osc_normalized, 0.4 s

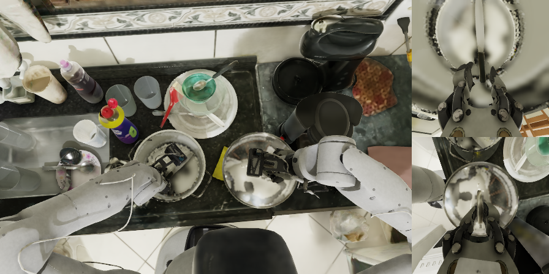R 344 -105 218, 5 49 -87, 100 -9 0, 13. L 310 199 54, 14 -13 -98, -70 -71 0, 34. Camera 221 54 1073, 23 1 -97, 5 -100 0

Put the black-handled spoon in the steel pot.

[0.000, 0.000, 0.000, 0.000, 0.000, 0.000, 1.00, 0.043, -0.038, 0.500, -0.099, -0.089, -0.002, 0.44]
